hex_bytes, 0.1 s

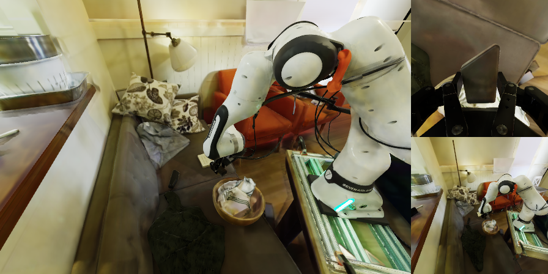R 86 699 586, 0 100 -2, 76 1 65, 52. Camera 900, 0 61 79, 100 0 0

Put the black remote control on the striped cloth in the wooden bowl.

7937F17FA800800800DC4
